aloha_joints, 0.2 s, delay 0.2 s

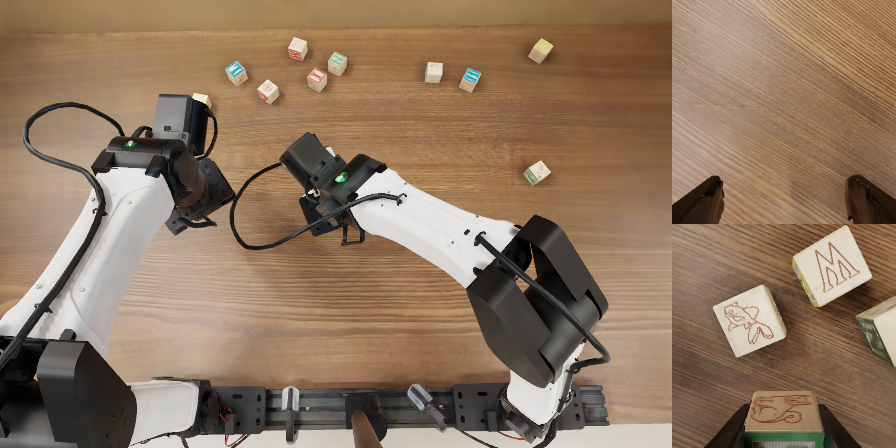R joints 44 116 82 -41 5 21, 324 45 59, 25 12 -96, 38 -92 -2, 30. L joints -5 91 67 -56 -10 -38, 315 251 125, 19 14 -97, 56 -83 0, 55. Camera 65 30 786, 31 1 -95, -1 -100 -1
[-0.094, 1.580, 1.165, -0.980, -0.169, -0.666, 0.61, 0.768, 2.028, 1.436, -0.711, 0.088, 0.364, 0.33]

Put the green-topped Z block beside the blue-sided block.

[-0.094, 1.580, 1.165, -0.980, -0.169, -0.666, 0.62, 0.781, 2.123, 1.433, -0.655, 0.109, 0.395, 0.00]
